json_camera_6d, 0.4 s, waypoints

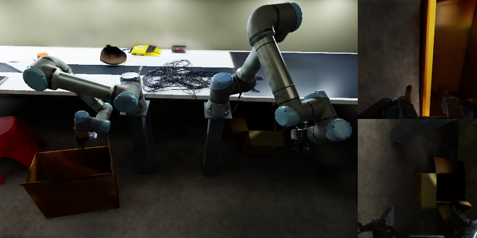R 574 102 1035, 3 21 98, 4 -98 21, 88. L -643 214 1381, -29 75 59, 16 65 -74, 43. Camera 1419, 0 -77 -64
{"right": {"position": [0.574, 0.102, 1.035], "rotation": [-0.998, -0.037, 0.043, 0.045, -0.977, 0.208], "gripper": 0.088}, "left": {"position": [-0.643, 0.214, 1.381], "rotation": [0.944, 0.121, 0.308, 0.160, 0.648, -0.745], "gripper": 0.043}}

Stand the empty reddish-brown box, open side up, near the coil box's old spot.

{"right": {"position": [0.574, 0.103, 1.035], "rotation": [-0.998, -0.036, 0.042, 0.045, -0.977, 0.208], "gripper": 0.088}, "left": {"position": [-0.644, 0.217, 1.384], "rotation": [0.943, 0.120, 0.310, 0.162, 0.648, -0.744], "gripper": 0.044}}
